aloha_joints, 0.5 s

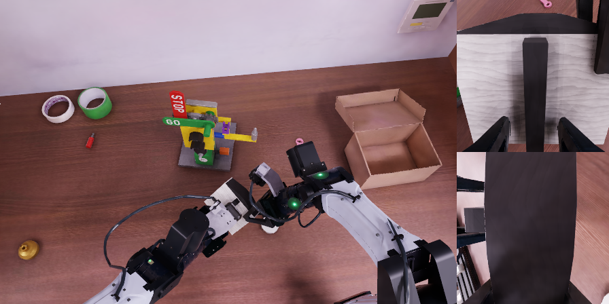R joints 13 86 51 -40 -48 -18, 249 -62 127, 0 76 -65, 61 -52 -60, 36. L joints -46 70 29 3 -5 18, 254 13 125, 62 -51 -60, -76 -58 -29, 34. Camera -1 1 919, 47 -3 -88, -9 -100 -2
[-0.800, 1.219, 0.510, 0.060, -0.081, 0.314, 0.37, 0.218, 1.496, 0.891, -0.704, -0.832, -0.312, 0.38]

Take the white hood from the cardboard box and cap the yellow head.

[-0.792, 1.214, 0.506, 0.059, -0.073, 0.319, 0.00, 0.218, 1.496, 0.891, -0.702, -0.830, -0.312, 0.00]
